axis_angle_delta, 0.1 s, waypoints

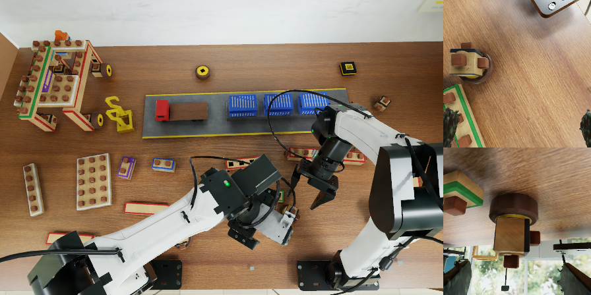R 188 -168 76, -60 36 -72, -50 -87 -2, 65. L 120 -58 125, -23 -47 -85, -86 50 -5, 88. Camera 60 36 785, 36 1 -93, 0 -100 -1

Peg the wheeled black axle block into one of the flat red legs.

right position: -1.0 0.1 -0.5; rotation: -0.25 0.93 0.28 2.9; gripper: 6.5
left position: 0.0 0.3 -0.3; rotation: -0.33 0.64 0.69 0.7; gripper: 8.9
